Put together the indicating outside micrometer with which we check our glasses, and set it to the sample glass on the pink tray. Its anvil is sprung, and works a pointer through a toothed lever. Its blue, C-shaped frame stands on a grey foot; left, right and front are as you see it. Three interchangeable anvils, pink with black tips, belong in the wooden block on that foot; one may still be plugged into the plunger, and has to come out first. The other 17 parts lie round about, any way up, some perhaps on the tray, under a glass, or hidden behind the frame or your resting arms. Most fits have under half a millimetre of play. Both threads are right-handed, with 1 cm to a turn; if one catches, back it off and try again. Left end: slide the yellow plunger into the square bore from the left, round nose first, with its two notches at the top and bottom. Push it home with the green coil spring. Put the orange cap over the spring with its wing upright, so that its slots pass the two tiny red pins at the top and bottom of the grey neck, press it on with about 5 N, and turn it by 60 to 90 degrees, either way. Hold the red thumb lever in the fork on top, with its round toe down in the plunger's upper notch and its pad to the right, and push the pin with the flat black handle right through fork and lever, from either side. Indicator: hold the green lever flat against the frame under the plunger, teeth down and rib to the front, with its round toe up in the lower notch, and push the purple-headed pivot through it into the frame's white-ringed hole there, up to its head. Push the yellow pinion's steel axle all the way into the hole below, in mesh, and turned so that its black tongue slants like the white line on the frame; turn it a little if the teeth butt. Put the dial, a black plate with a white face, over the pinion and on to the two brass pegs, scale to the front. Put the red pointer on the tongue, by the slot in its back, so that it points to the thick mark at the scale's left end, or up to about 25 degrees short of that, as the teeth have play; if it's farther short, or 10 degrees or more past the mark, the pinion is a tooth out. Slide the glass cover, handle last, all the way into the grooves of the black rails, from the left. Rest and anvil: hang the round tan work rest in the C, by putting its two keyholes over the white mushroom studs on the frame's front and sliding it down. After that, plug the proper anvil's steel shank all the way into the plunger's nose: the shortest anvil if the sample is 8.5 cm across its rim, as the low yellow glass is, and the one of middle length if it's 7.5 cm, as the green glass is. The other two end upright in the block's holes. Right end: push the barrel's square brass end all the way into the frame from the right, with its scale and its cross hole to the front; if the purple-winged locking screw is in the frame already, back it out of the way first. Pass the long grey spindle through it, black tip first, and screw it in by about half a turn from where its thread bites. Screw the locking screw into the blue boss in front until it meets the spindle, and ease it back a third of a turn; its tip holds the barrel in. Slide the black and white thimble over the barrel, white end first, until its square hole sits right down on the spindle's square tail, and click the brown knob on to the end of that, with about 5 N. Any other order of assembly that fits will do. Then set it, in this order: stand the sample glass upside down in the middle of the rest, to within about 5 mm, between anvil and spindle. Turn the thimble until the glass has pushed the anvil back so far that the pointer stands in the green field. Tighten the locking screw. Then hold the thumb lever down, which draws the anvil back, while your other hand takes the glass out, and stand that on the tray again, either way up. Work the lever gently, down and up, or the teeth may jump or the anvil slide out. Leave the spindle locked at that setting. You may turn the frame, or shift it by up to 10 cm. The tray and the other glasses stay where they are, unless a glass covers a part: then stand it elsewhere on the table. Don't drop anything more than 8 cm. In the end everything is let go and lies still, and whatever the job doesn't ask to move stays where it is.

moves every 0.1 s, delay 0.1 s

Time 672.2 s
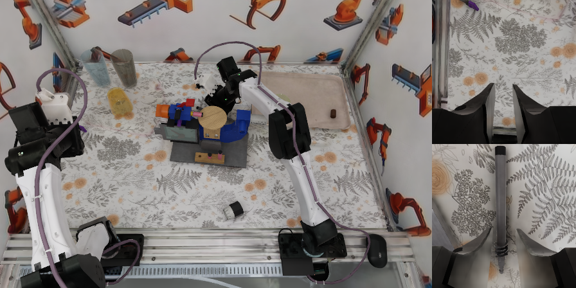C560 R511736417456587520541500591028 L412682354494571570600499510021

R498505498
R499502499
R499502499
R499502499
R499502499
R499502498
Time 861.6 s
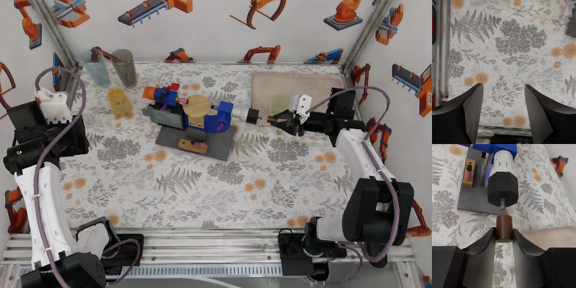C560 R551687379410527535526468591020 L411681354494571570600499510052

R496503502
R495505501
R494507500498500500490
R496507500
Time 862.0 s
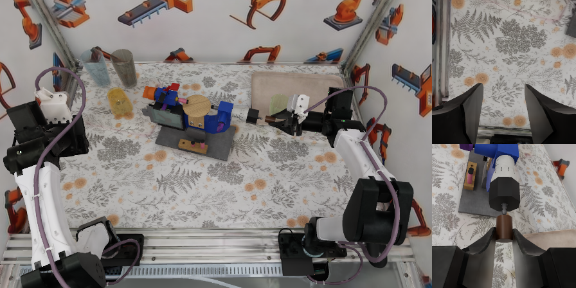C560 R548688378409526533525469592020 L411681354494571570600499510052

R499504502
R501504502
R502504502
R502505502
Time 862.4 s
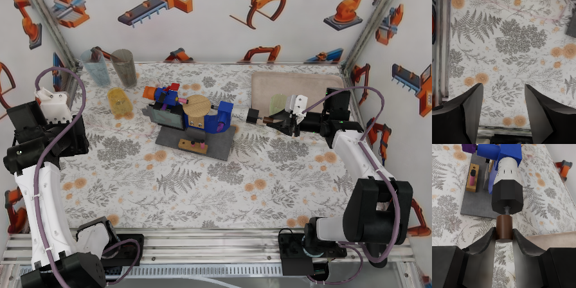C560 R547688378409525533524470592020 L411681354494571570600499510052

R502505502
R502505502
R502504502
R502503501
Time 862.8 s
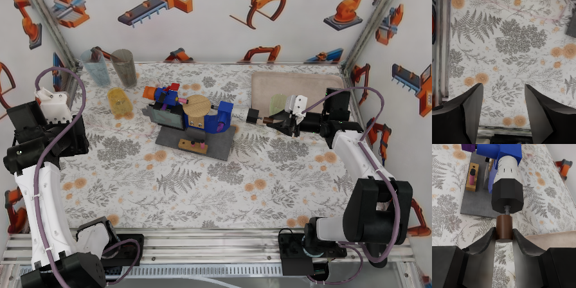C560 R548688378409526533525470592020 L411681354494571570600499510052

R501502501
hold
hold
hold
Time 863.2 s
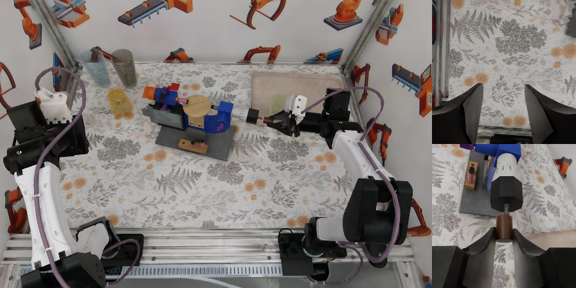C560 R548688378410527534525470592020 L411681354494571570600499510052

R500501501
R501500502
R501500502
R501500502
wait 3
R500498501
R500497501
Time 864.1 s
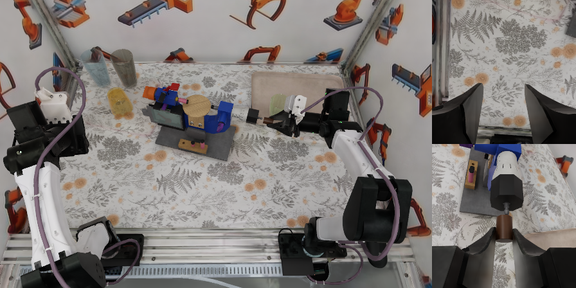C560 R548689379410527534525471592020 L411681354494571570600499510052

R500497501
R500497501
R500497501
R500497501
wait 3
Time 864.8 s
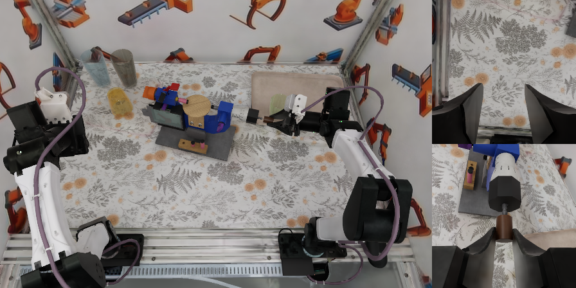C560 R548688379410527534525470592020 L411681354494571570600499510052

hold
R500500501
R499500501
R498500501
R497501500
R496501500
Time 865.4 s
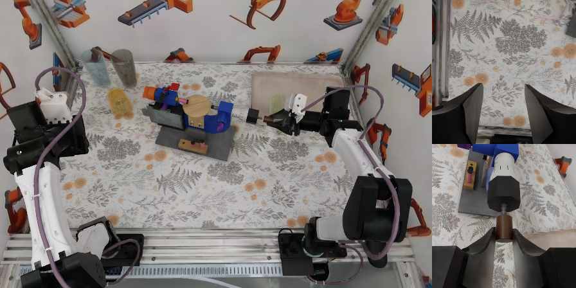C560 R548688379410527534525470592020 L411681354494571570600499510052

R496500500
R496501500
R497500500
R498500501
R498500501
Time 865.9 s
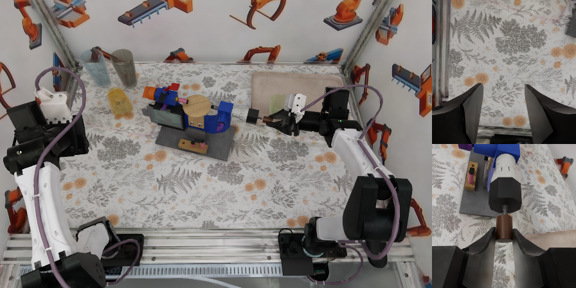C560 R547688379410527533525471592020 L411681354494571570600499510052

R498500501
hold
hold
hold
R500502499
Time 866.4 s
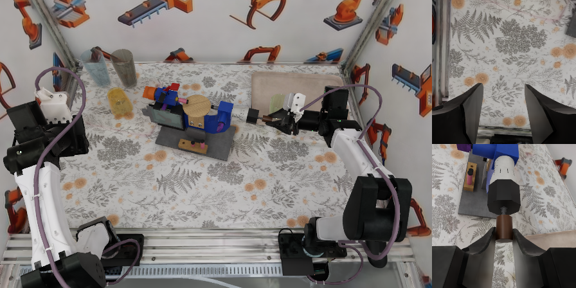C560 R547688380410527534525470592020 L411681354494571570600499510052

R500502498
R500502498
R500502498
hold
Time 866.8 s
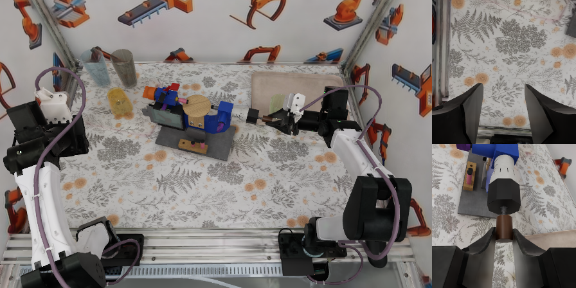C560 R547688380410527534525470592020 L411681354494571570600499510052

hold
R497499500
R495499500
R495499500
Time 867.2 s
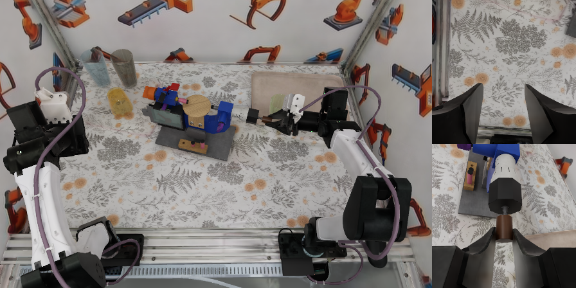C560 R547689380410527534525470592020 L411681354494571570600499510052

R497500500
hold
hold
R498500500
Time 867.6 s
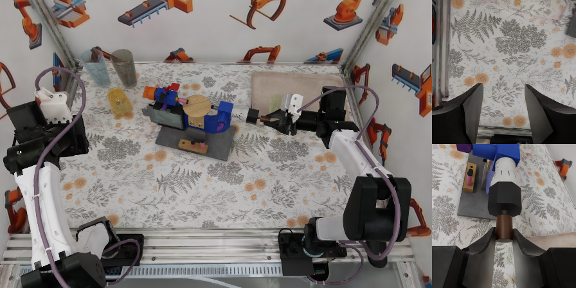C560 R546689380410527533525469592020 L411681354494571570600499510052

R496500500
R496500500
R497500500
R497500500
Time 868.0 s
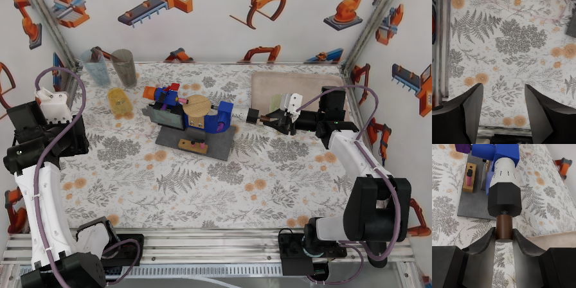C560 R545689380410527534526470592020 L411681354494571570600499510052

R497500500
R497500500
R498500500
hold
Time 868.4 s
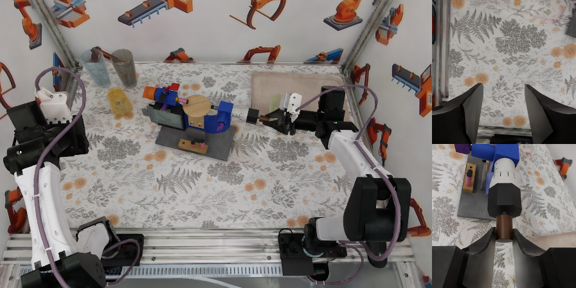C560 R545689380410527534526470592020 L411681354494571570600499510052

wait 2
R498500500
R496500500
R496500500
R497500500
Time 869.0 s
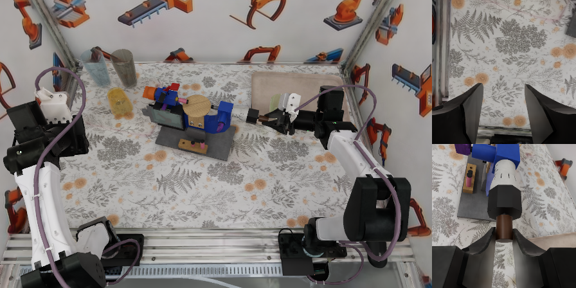C560 R544689380410527534526470592020 L411681354494571570600499510052

R497500500
R497500500
R497500500
R497500500
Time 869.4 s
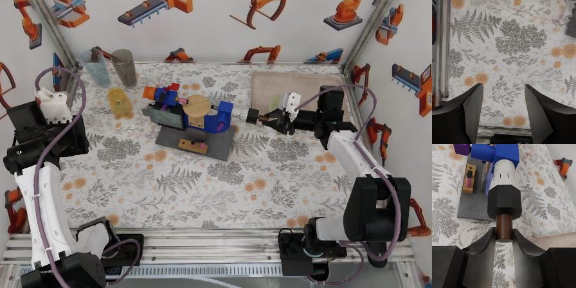C560 R544689380410527534526470592020 L411681354494571570600499510052

hold
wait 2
R499500500
R498500501
R498500501
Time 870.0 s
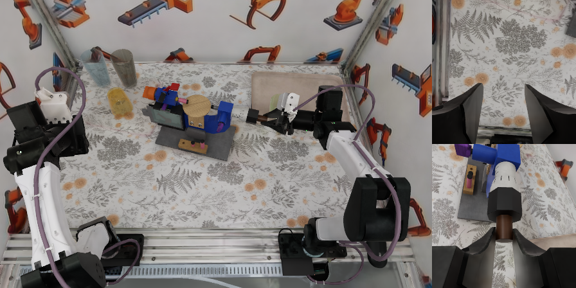C560 R543689380410527534526470592020 L411681354494571570600499510052

R498500501
R498501500
R498501500
R498500500
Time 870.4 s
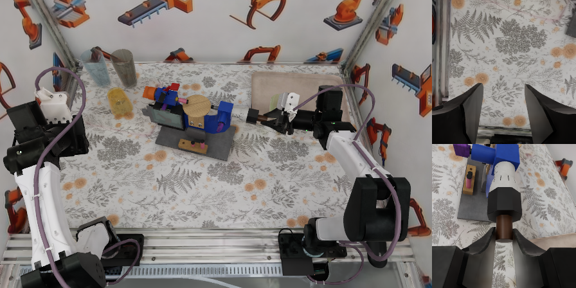C560 R543689380410527534526470592020 L411681354494571570600499510052

R498500500
hold
R498500500
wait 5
R498500501
R498500501
R496500501
R495500501
R495500501
R495500500
R495500500
